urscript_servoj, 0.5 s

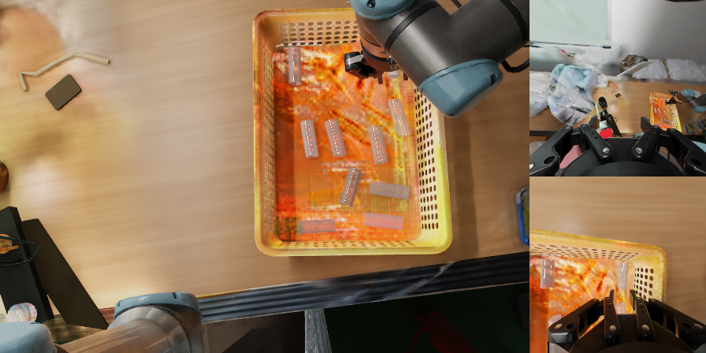R joints 117 -61 95 -120 -95 -148, 499 -9 49, -1 -11 -99, -7 -99 11, 35. L joints 0 -87 -27 -158 62 -90, 258 619 707, 47 -4 -88, 0 -100 4, 88. Camera 220 114 906, 17 12 -98, -14 -98 -15
servoj([2.0406, -1.0656, 1.6562, -2.0967, -1.6653, -2.5893]) # right
rq_move(153) # right
servoj([0.0004, -1.5244, -0.4749, -2.7518, 1.0852, -1.5716]) # left
rq_move(0) # left

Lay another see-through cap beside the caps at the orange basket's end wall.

servoj([2.1059, -1.1954, 1.8616, -2.2044, -1.6226, -3.1004]) # right
rq_move(155) # right
